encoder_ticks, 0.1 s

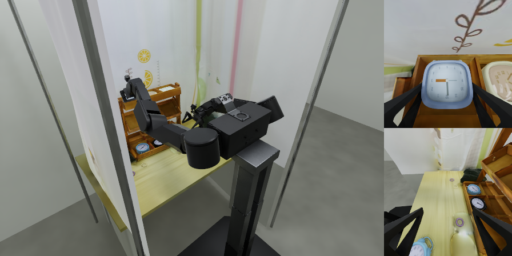R joints -49 39 53 -69 -51 64 17, 588 -127 233, 8 90 -42, 100 -9 0, 99. L joints 77 3 -25 32 21 9 -69, 865 95 390, 61 -7 -79, -11 -99 0, 89. Torso joints 40. Base. Camera -352 649 1045, 63 -54 -56, -65 -76 0
1488,2491,2647,1268,1465,2779,2237,99,2928,2082,1769,2412,2293,2156,1264,89,40,0,0,2048

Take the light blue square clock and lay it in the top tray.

1488,2491,2647,1268,1465,2779,2237,100,2927,2082,1769,2412,2293,2156,1264,70,40,0,0,2048
